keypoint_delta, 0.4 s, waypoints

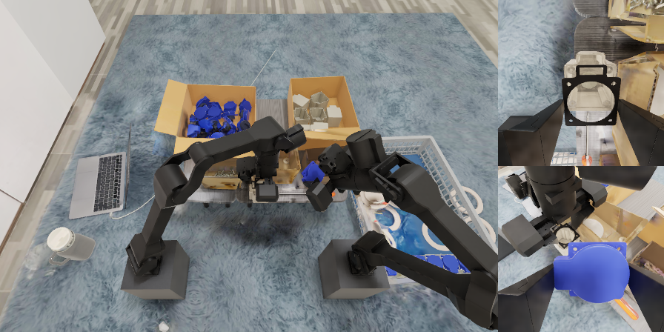R 168 607 367, -54 70 47, 66 0 75, 59. L 45 734 417, -4 100 0, -1 0 100, 50. Camera 822, 0 84 55, 100 0 0

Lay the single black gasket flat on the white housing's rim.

R500500500507500508493500492 L497506500501500495500501504
